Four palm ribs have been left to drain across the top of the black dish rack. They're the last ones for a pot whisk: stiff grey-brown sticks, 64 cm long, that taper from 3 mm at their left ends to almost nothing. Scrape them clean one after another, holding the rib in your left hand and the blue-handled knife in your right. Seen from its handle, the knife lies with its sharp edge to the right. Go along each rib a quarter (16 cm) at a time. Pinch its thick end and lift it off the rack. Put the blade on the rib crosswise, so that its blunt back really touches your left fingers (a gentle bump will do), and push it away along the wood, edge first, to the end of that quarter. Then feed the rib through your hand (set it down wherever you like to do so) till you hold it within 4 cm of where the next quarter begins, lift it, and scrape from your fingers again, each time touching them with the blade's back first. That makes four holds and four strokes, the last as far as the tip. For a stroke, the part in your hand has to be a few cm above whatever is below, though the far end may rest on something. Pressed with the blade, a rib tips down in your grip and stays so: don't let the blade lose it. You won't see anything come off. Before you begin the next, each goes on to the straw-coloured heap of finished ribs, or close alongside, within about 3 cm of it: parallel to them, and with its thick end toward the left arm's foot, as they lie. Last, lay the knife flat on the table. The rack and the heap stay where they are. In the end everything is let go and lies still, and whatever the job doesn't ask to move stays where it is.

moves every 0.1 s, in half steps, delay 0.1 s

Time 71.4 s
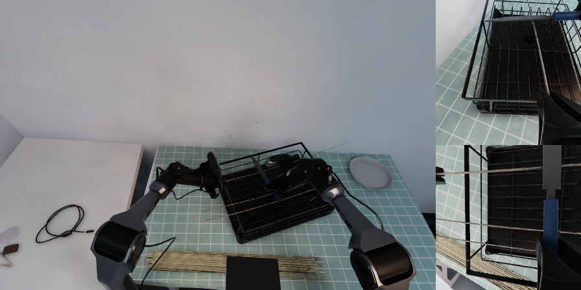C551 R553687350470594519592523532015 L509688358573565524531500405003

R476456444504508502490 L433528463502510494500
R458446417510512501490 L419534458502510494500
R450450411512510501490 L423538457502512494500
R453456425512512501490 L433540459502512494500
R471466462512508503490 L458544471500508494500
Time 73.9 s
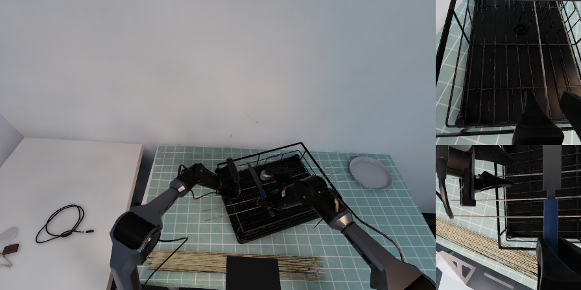C551 R544678332472593525594522525015 L521698356565574515525497403034

L512508505504500502495
L510496501504502500494
L508492499504502500494
L508492499504502500494
L508492499504500500494
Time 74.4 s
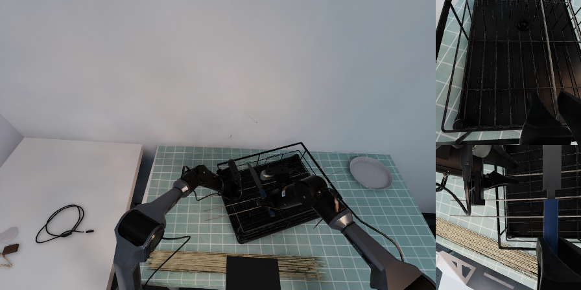C551 R544678332472593525594522525015 L522701356564575515526498403026

L506492500
L504494502
L500494502
L500494502
L500494502
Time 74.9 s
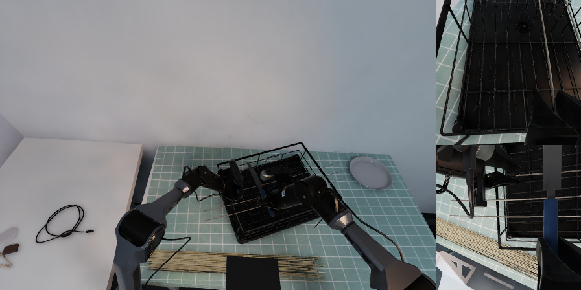C551 R544678332472593525594522525015 L523701356565575516525499403020

L500496502
L500496500
hold
hold
hold
L500500500500500500495
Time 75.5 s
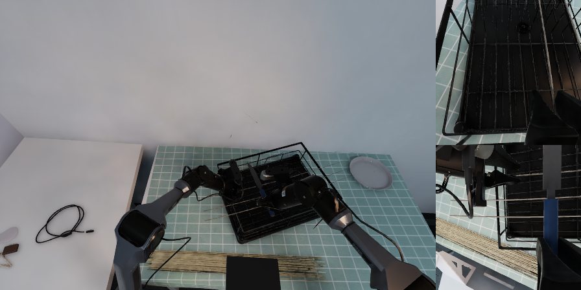C551 R544678332472593525594522525015 L523700356565575517525500403020

L500500500500500500495
L500500500500500500494
L500500500500500500494
L500500500500500500495
L500500500500500500495
